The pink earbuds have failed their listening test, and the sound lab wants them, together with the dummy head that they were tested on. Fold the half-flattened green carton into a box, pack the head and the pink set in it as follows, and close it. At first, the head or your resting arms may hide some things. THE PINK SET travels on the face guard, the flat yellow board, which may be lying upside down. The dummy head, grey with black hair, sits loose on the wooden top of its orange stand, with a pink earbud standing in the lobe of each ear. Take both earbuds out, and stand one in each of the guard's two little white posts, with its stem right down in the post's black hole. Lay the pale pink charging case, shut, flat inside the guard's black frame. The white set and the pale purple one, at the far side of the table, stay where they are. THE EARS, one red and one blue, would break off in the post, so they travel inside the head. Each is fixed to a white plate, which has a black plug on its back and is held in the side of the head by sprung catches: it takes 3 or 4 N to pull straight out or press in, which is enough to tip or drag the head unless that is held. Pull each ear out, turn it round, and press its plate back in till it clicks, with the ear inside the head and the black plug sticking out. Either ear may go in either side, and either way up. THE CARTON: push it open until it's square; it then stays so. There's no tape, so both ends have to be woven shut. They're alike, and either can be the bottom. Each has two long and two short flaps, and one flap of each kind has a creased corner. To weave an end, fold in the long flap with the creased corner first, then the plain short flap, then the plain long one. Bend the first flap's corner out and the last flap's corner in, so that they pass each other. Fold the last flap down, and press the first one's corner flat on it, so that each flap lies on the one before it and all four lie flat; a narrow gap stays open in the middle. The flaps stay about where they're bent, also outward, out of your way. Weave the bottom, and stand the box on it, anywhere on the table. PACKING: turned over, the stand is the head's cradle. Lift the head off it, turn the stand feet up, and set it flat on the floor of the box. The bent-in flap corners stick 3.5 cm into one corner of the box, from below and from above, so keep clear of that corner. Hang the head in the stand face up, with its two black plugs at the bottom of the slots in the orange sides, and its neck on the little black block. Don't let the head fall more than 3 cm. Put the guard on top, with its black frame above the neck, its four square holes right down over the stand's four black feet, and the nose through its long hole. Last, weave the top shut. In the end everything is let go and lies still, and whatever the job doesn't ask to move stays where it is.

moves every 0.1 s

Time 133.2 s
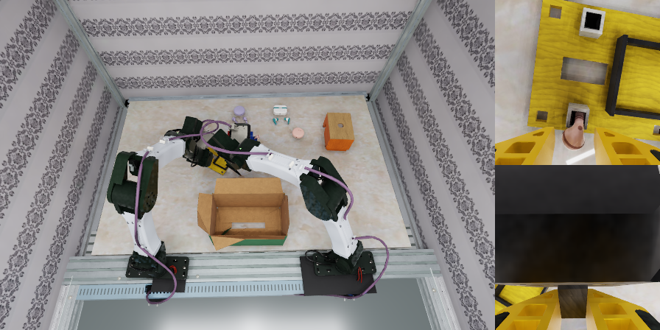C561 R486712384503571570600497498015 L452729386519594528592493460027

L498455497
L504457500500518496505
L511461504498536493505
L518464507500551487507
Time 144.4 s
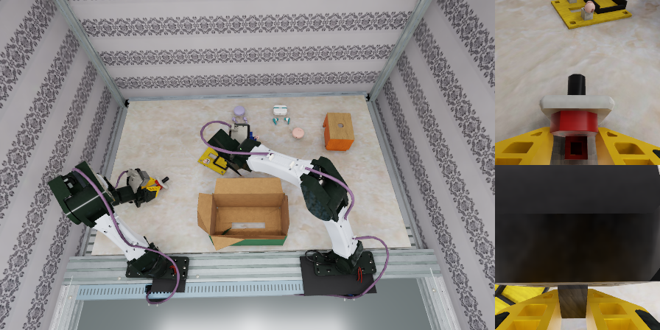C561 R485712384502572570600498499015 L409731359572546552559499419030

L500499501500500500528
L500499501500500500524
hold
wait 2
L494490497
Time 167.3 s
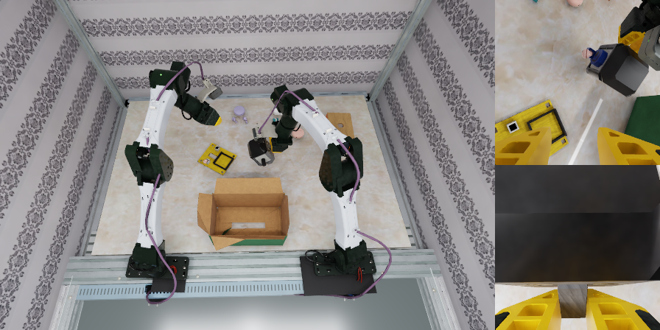C561 R518713383468594489477503597015 L470686399569572500543458420030

R470513472490451541490 L504496497549550503495
R473508472489466533490 L504496498550550503500
R479501472488480525490 L504498498549551504500
R485494473487491517490 L504506486544551505500
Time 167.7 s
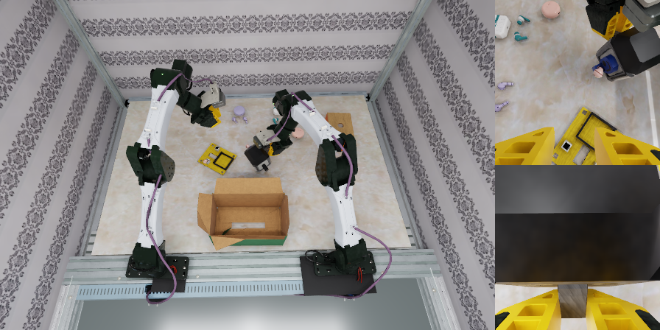C561 R514718382456587477445494583015 L472685399568574502499503400027

R488491475486496513490 L504508477540551504500
R490493476485499511490 L508513469526543504500
R491493476484500510490 L512504469519534502500
R492494477485501509490 L520504476514522500500
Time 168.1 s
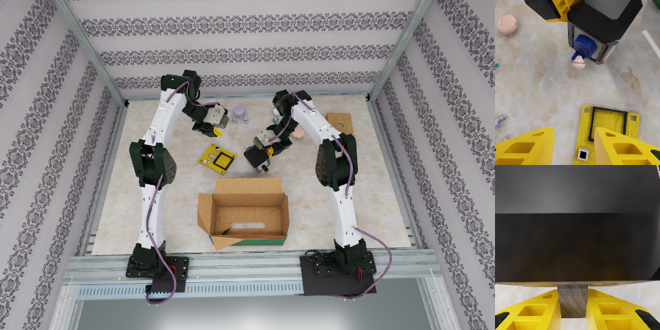C561 R513717380454585473442493581015 L475694391563577489461520410027

R493496481486502508490 L524511479509514500500
R493497485489502506490 L527516487508507499500
R494499489491502505490 L528516494509504498500
R495500492494501504490 L519505499509501498500
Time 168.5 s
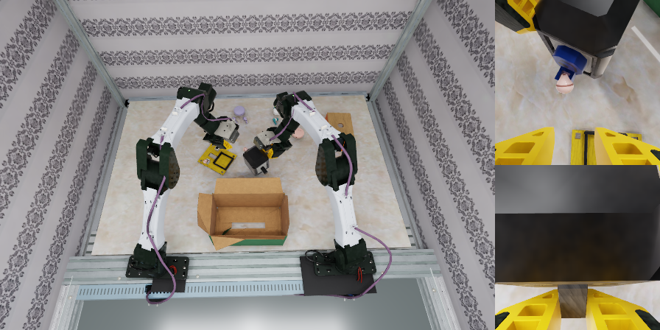C561 R512716377450580467442497582015 L484705385561578483451520415027

R497500495496501502490 L510492502508500498500
R498500497 L502482503507499498500
R500501498 L499481500506499498500
R500502499 L498481498505499499500
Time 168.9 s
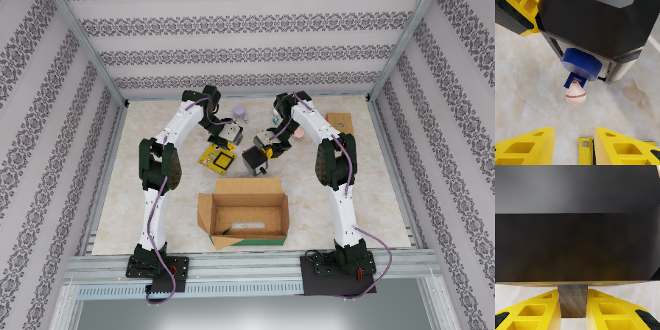C561 R511716376448578466443498582015 L486706386561578486451523416027

R500502499 L498481498504499499500
L498483497503499499500
L498490497
L499498497
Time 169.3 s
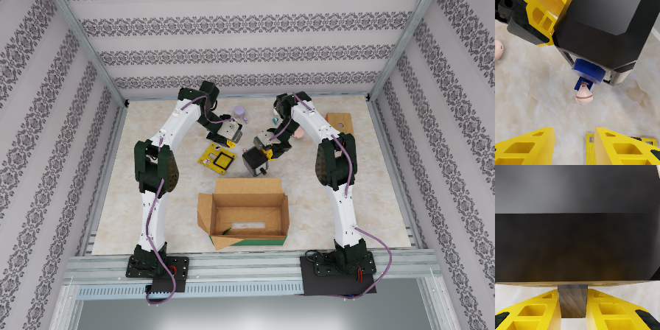C561 R511716376448578465443499582015 L486701386562578490452528417027

L499504498
L499504499
L500503501
L500501501
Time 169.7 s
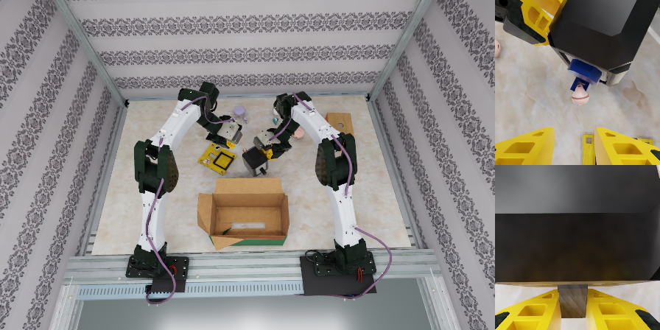C561 R511716376448578465443499582015 L486701385562578489452527417027

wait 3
L501503499505500499500
L502504498509500498500
L503504496513500498500
L506496500519500496500
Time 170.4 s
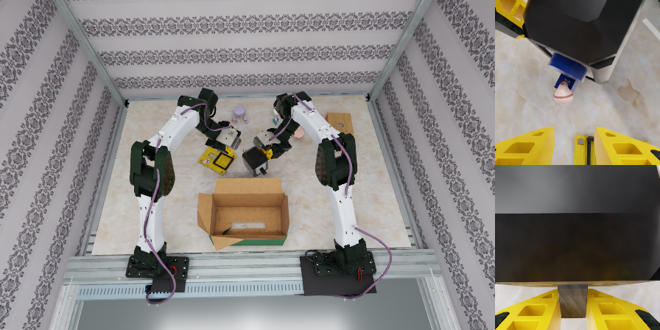C561 R511716376448578465443499582015 L484706383562578492452529417027

L507493504522500495500
L509493504522500495500
L511495505522501496500
L511497506522501496500
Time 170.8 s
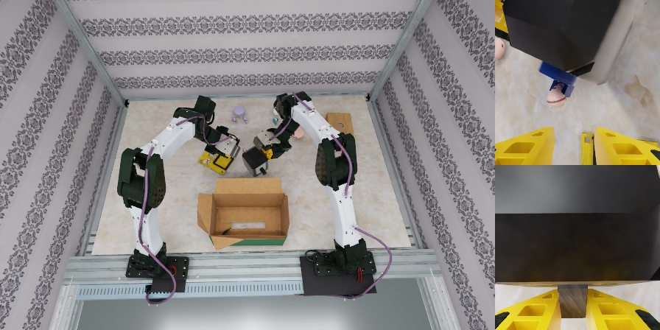C561 R511716376448578465443499582015 L484706380564577503453542422027

L509495507517501497500
L508492509513500497500
L512495511509500498500
L514501507506500498500
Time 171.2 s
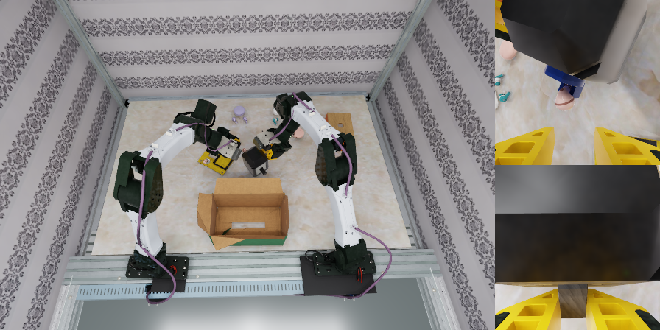C561 R511716376448578465443499582015 L486707382566575512454552428027

L516506504504500499500
L515509503503500499500
L512511504
L511512505
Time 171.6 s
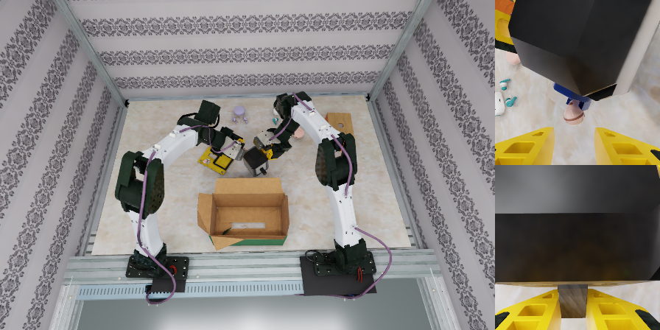C561 R512716376448578465443499582015 L489707382566573513455554429027

L510514504
L511517503
L511520503
L509520503
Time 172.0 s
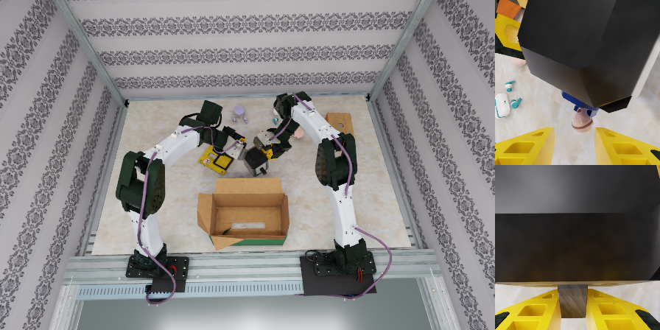C561 R512716376448578465443499582015 L491707383567572515455556430027

L506519502
L505517502
L504516501
L504516501
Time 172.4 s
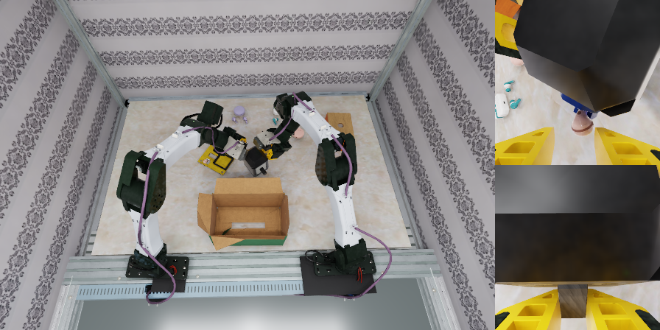C561 R512716376448578465443499582015 L492708383567573515456556430027

L504516501
L504515501
L503510500
L501504501
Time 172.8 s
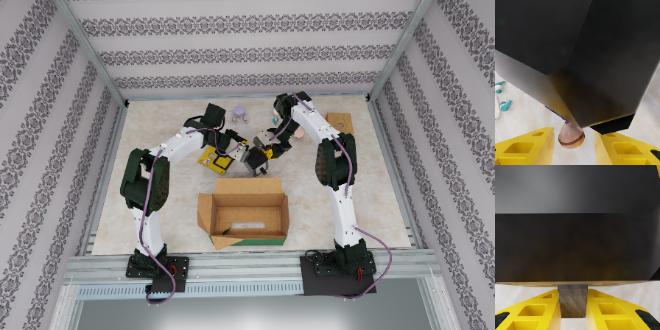C561 R512716376448578465443499582015 L493712383566574514455554429027

hold
hold
hold
hold
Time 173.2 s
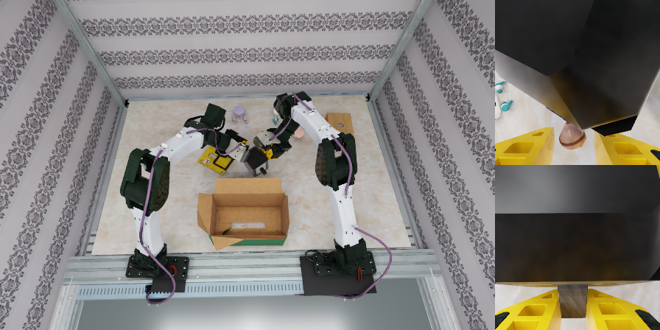C561 R512716376448578465443499582015 L493712383566574514455554429027

L500499500500500500485
L500499500500500500485
L500499500500500500492
hold
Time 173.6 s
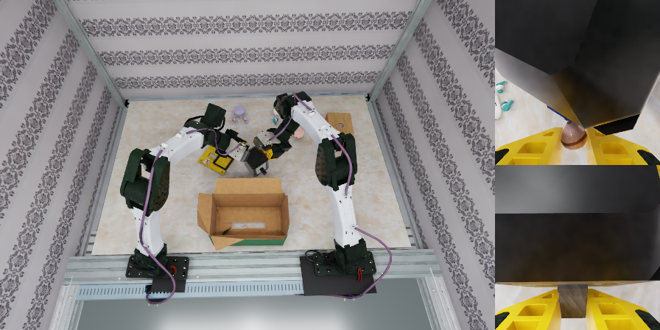C561 R512716376449578465443499582015 L493712384566574514455555430015

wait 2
L500499499500500501507
hold
L499496499
L498492499
L498488499
L497484499
L497480500
L497477499
L495470499
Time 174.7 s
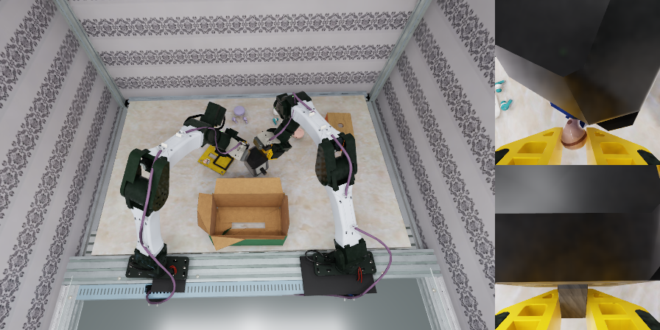C561 R512716376449578465443499582015 L492710383565575514454553429015

L494463499
L485467505501494502500
L476473510499487505500
L460487521498475511500
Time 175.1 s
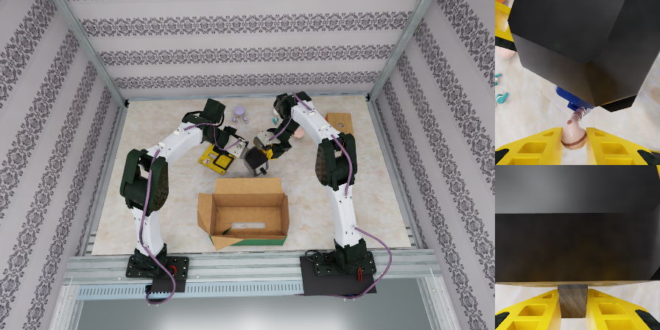C561 R512716376449578465443499582015 L489709384561578514456547424015

L449494531498466515500
L442501538498460518500
L440504541499457519500
L442509541501457518500
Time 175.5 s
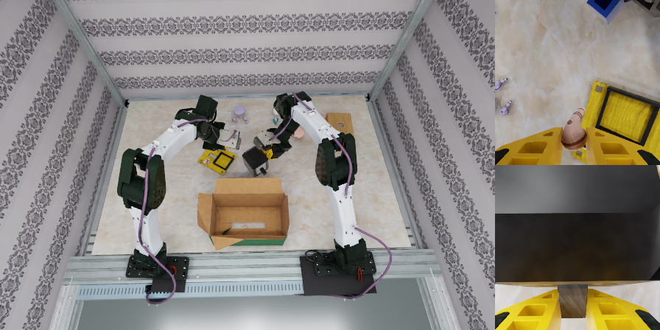C561 R512716376449578465443499582015 L475712393538588529479539410015

L445518539501458517500
R509496502506497489490 L459527528500469512500
R518492503513494478490 L473527522502480508500
R527487506520491469490 L485524517504489504500
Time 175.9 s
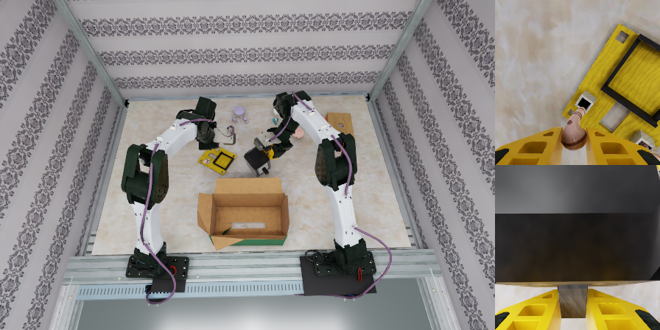C561 R514717377454583468442499581015 L465720399518593533498534406015

R530482504523489463490 L491526512505494502500
R533476504526489461490 L493521509503496501500
R538469506529490461490 L494513509503497501500
R541465509533492461490 L495503510504498500500
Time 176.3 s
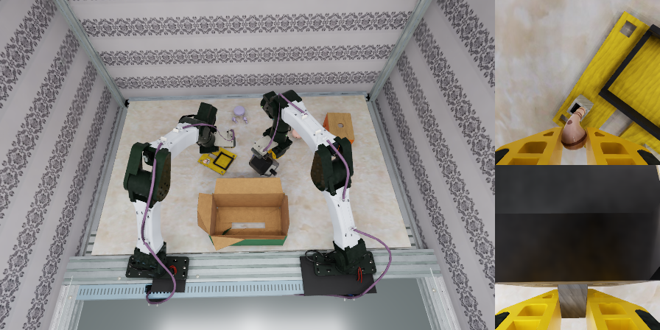C561 R521715378491598485431505573015 L464726400516592535501535406015

R544466511534493461490 L495500509504498500500
R544470515537494461490 L495501507503498500500
R541472521540494461490 L494501506
R532475523533497471490 L495501504
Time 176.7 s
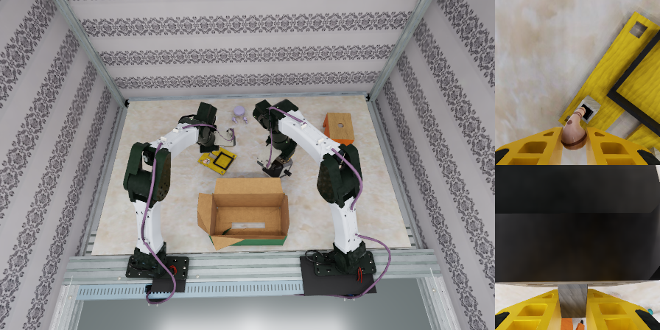C561 R530711376523597509427511567015 L463726401516592537502537407015

R522475525526499481490 L496500503
R514475525521501490490 L498500502
R512477520517501492490
R511478515514501493490
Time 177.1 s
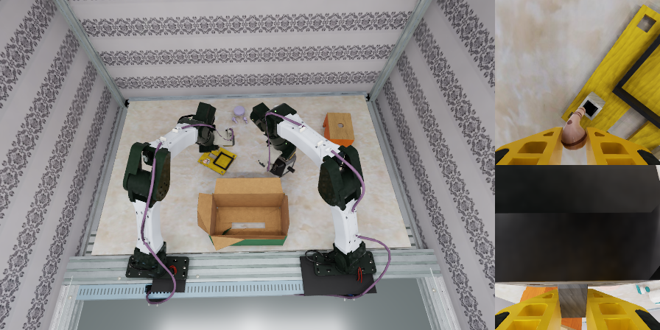C561 R532709380530594519427510567015 L462727402515591538503538407015

R511478513513501494490
R510480511511501494490
R508485509509500495490
R507492507506500495490
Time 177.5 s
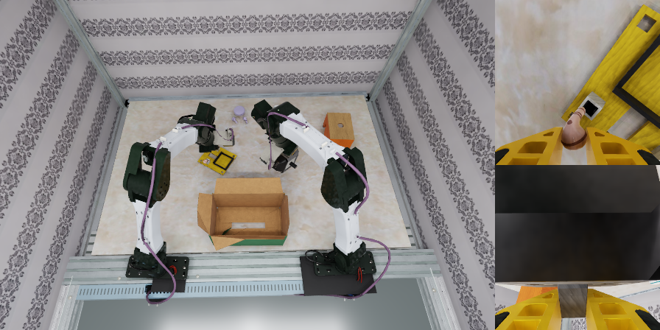C561 R534704382532591526427506568015 L462727402515591538503538407015

R505497505504500496490
R503500503502500497490
hold
hold
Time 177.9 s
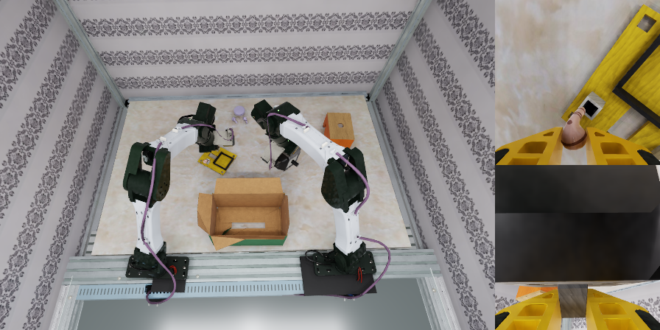C561 R535704383535589528428506569015 L462727402515591538503538407015

hold
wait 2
L498501498
L497502496
L497502496
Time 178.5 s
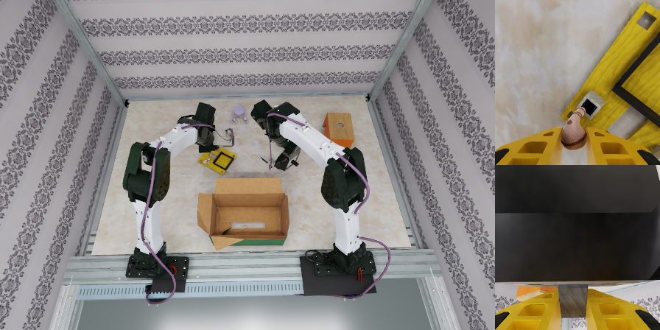C561 R535704383535589529427506569015 L462727401515592537503537407015

L498500497
L500497499
L501496500
L501498500
L501501500
L501504500
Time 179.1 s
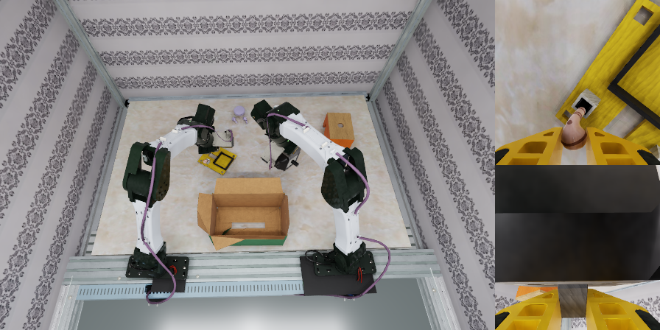C561 R535704383535589529427506569015 L461728401515592537503537407015

L501505500
L501506500
L501508500
L501509499
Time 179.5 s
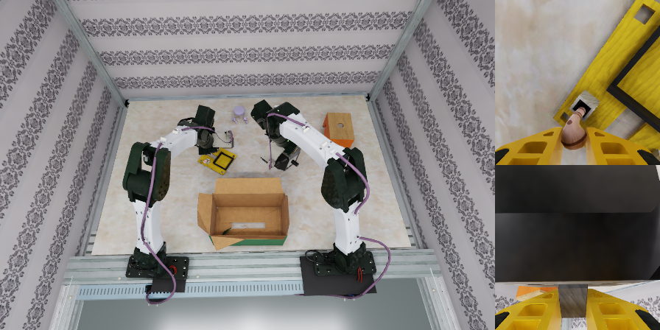C561 R535704383535589529427506569015 L461729401515591538504538407015

L501511500
L501509500
L501508499
L501506499
